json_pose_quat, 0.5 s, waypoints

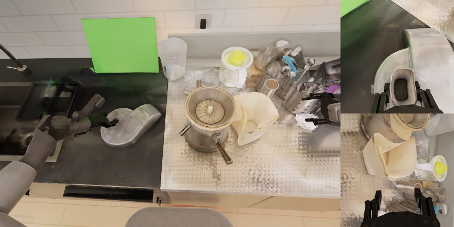R 465 -381 325, 38 55 -74, 81 19 56, 61. L 545 353 103, 56 -46 -69, -65 -76 -2, 44. Camera 99 3 911, 50 9 -86, 5 -100 -7
{"right": {"position": [0.465, -0.381, 0.325], "rotation": [0.002, 0.525, 0.771, 0.360], "gripper": 0.061}, "left": {"position": [0.545, 0.353, 0.103], "rotation": [0.129, 0.861, -0.322, 0.373], "gripper": 0.044}}

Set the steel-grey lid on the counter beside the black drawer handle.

{"right": {"gripper": 0.062}, "left": {"position": [0.543, 0.352, 0.098], "rotation": [0.129, 0.861, -0.321, 0.371], "gripper": 0.000}}
